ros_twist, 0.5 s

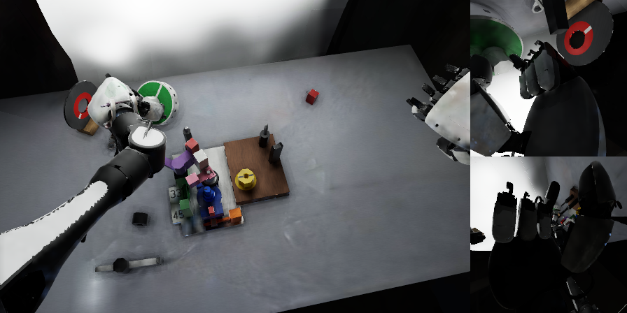R 421 -340 219, 19 19 -96, -82 -51 -26, 34, tips 43 104 69, 46 44 74, 27 74 4, 40 74 -9, 51 73 -27. L 656 148 64, 70 -61 -37, 67 74 5, 27, tips 35 -100 70, 35 -46 71, 12 -75 5, 24 -77 -10, 38 -77 -26. Camera 224 18 640, 42 -7 -90, -16 -99 0

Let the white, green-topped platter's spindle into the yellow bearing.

right_twist: {linear: {x: 0.000, y: 0.000, z: 0.000}, angular: {x: 0.00, y: 0.00, z: 0.00}}
right_gripper: {position: 0.040}
right_thumb: {thumb_x: 0.000, thumb_y: 0.000, thumb_z: 0.000}
right_index: {index_x: 0.000, index_y: 0.000, index_z: 0.000}
right_middle: {middle_x: 0.000, middle_y: 0.000, middle_z: 0.000}
right_ring: {ring_x: 0.000, ring_y: 0.000, ring_z: 0.000}
right_little: {little_x: 0.000, little_y: 0.000, little_z: 0.000}
left_twist: {linear: {x: 0.000, y: -0.002, z: 0.051}, angular: {x: 0.00, y: 0.01, z: -0.01}}
left_gripper: {position: 0.000}
left_thumb: {thumb_x: 0.000, thumb_y: 0.000, thumb_z: 0.000}
left_index: {index_x: 0.000, index_y: 0.000, index_z: 0.000}
left_middle: {middle_x: 0.000, middle_y: 0.000, middle_z: 0.000}
left_ring: {ring_x: 0.000, ring_y: 0.000, ring_z: 0.000}
left_little: {little_x: 0.000, little_y: 0.000, little_z: 0.000}
